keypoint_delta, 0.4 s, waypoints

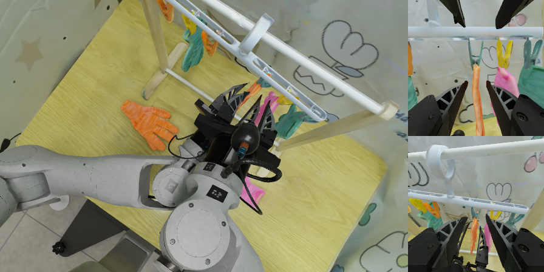R 95 455 115, 43 41 80, 87 7 -50, 44. L 102 544 157, 65 -2 76, 75 15 -64, 43. Camera 800, 0 99 11, 100 0 0

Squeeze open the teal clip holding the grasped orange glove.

R500500500504501498496501502 L506498507497500503504502498
